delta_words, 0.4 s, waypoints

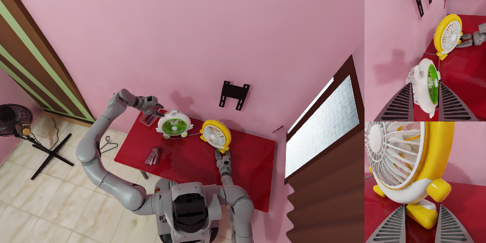R 271 1391 655, 4 32 95, 100 1 -4, 72. L -163 1039 774, 54 79 28, 14 24 -96, 55. Camera 1410, -2 83 55, 100 3 0

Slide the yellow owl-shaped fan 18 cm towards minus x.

R left 5 up 1 near 74 ccw 13 tipright 1 close 40 L right 0 tipaway 0 open 1
